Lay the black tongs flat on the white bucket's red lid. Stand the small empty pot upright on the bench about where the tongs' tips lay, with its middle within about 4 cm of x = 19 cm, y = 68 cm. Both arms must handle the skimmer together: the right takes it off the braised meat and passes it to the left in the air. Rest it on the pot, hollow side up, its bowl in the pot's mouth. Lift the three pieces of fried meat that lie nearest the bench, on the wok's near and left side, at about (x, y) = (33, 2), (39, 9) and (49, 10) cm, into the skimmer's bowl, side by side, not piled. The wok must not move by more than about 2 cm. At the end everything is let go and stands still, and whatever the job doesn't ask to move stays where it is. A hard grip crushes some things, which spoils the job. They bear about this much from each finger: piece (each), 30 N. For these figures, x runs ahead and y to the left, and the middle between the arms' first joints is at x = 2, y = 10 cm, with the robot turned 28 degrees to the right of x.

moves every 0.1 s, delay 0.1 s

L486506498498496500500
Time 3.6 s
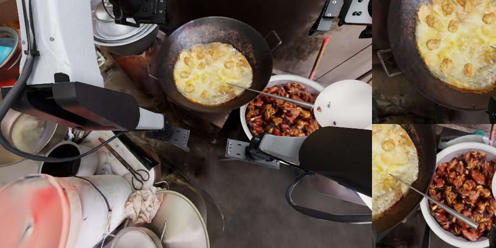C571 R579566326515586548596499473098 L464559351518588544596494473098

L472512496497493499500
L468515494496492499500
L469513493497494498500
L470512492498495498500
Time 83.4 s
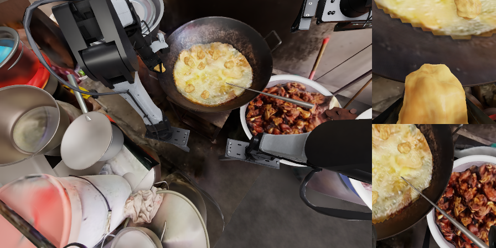C571 R572570336506586551599500488098 L444616360517599498558488419050

L480479490509492499500
L477483487508491499500
L470483482508489499500
L479483490509493500500
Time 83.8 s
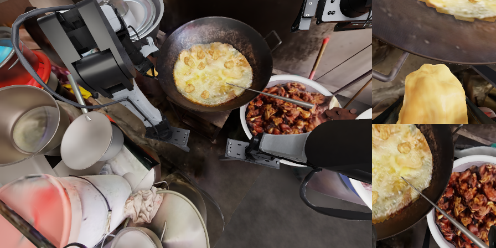C571 R572570336506586551599500488098 L436615352517599500568489428050

L480483489509494500500
L476484487509493500500
L469484482509490500500
L479484490509494501500
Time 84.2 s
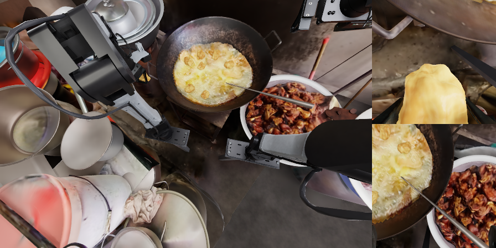C571 R572570336506586551599500488098 L427614345516599502577489437050

L480484490509495501500
L476484487508494501500
L469485481508491501500
L477485490509494502500
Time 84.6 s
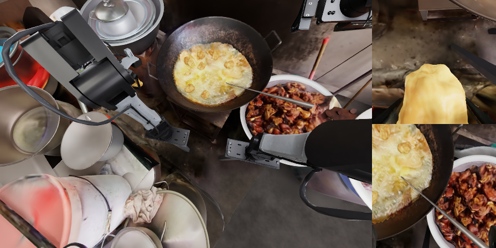C571 R572570336506586551599500488098 L419614337516599504583488446050

L478485490509495502500
L475485487509494503500
L468485482508491503500
L476485490508495503500
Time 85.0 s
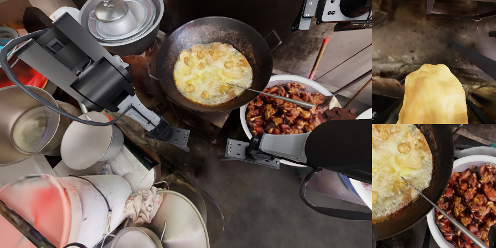C571 R572570336506586551599500488098 L411613329516599506589488456050

L475485491508495503500
L469485489509494504500
L462484485509491505500
L469484494508494505500
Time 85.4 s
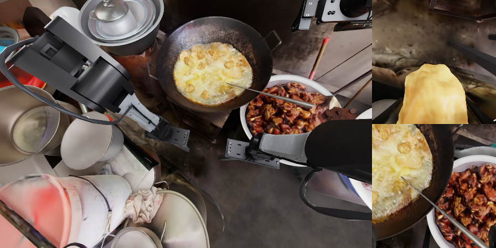C571 R572570336506586551599500488098 L404614320516598508593488466050

L467484495508495505500
L463485491508493505500
L456485485508491506500
L466485493507494506500
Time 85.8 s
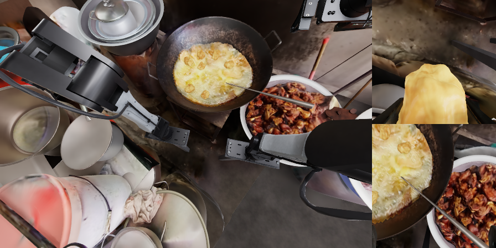C571 R572570336506586551599500488098 L395614313515598510596488476050

L465485493507495506500
L461486490507493506500
L454487484507491506500
L464486491507494506500
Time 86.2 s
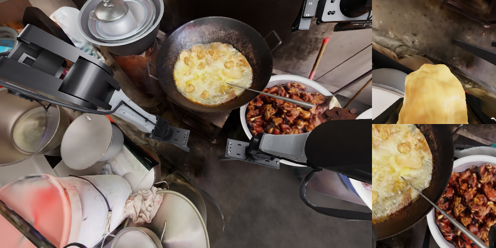C571 R572570336506586551599500488098 L387614306514598511598488486050

L463486492506494507500
L460487490506493507500
L453489484506490507500
L462488489506493507500
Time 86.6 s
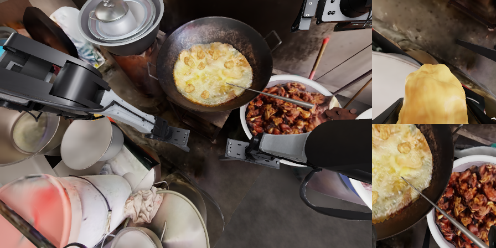C571 R572570336506586551599500488098 L378615300512598512599488496050

L462489490506493507500
L458489489506492507500
L451491484505490507500
L462490490505492507500
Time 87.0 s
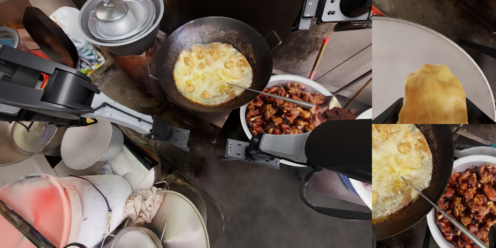C571 R572570336506586551599500488098 L368617293511598513599488504050

L461490490505492507500
L457489488505491508500
L450492482505488508500
L462491488505491507500
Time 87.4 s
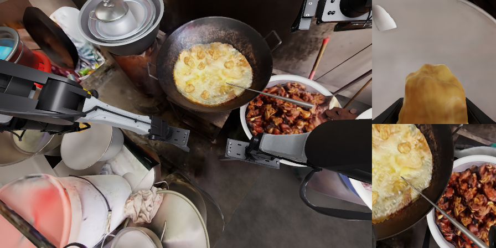C571 R572570336506586551599500488098 L359619287509599514598489514050

L466499491505492507500
L466506493504493507500
L467508493504493507500
L472511496504495508500
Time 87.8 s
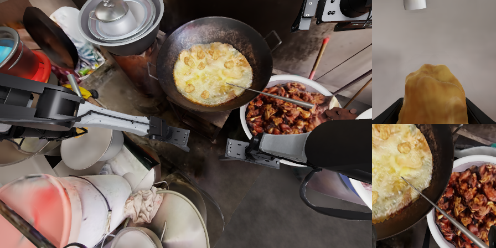C571 R572570336506586551599500488098 L353625284510598515597487521050

L477508499504497509500
L482508501504498508500
L490511502505499504500
L492506502505499504500
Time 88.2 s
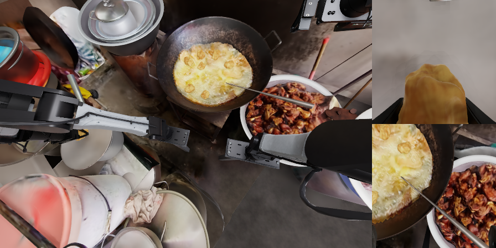C571 R572570336506586551599500488098 L350631283506599515597491523050

L491503502505499504500
L489501503504499505500
L488502503504499506500
L489503503505499505500
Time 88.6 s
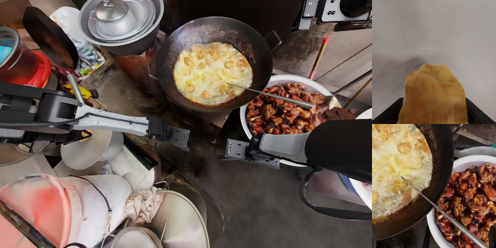C571 R572570336506586551599500488098 L350634282506599515597491523050

L490503503505499504500
L489502503505499505500
L489503503504500505500
L490503503504500504500
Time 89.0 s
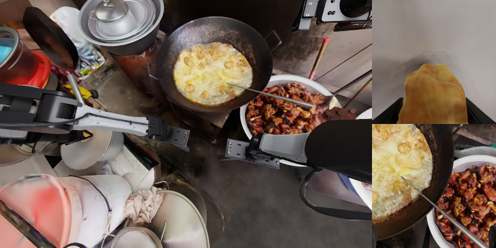C571 R572570336506586551599500488098 L350635282506599516597490523050

L490502504504500504500
L489502504504500504500
L490502503504500504500
L490502503503500504500
L490502503503500504500
L490502503503500504500
L490502503503500504500
L490502503503500504517
L490501504503500504517
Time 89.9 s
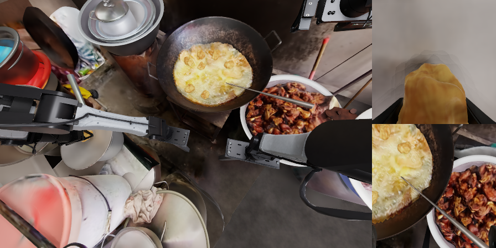C571 R572570336506586551599500488098 L349636282504599516597492523057

L493499504503500503509
L496495504503500502500
L496495503503500502500
L497495502
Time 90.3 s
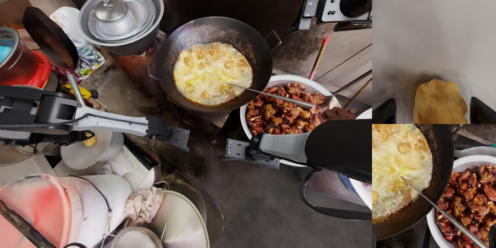C571 R572570336506586551599500488098 L349637283504598518597492523066

L499481501
L501466499
L501449499
L496434498499500506500
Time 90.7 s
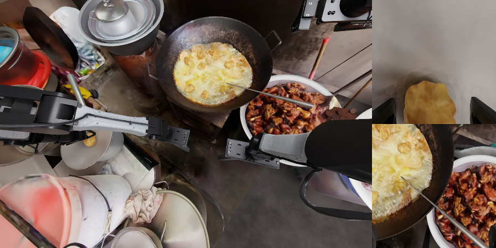C571 R572570336506586551599500488098 L352634284509598520596486523066

L503438506499503509500
L513451514499506510500
L527465521499508506500
L525479520500508503500
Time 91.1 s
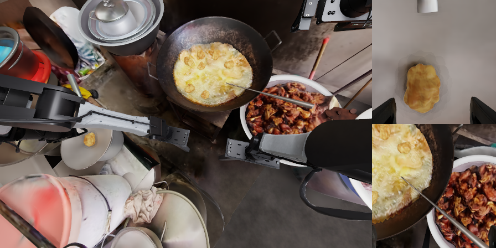C571 R572570336506586551599500488098 L356620286504598519597491522066

L524482523500509503500
L528482523499510503500
L533478527499511503500
L523479521499509505500
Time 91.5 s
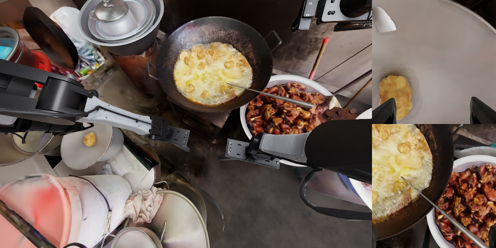C571 R572570336506586551599500488098 L365617293507598519599490513066

L524481520500509505505
L529484521500509503505
L535483525500511503500
L525484520500509504500
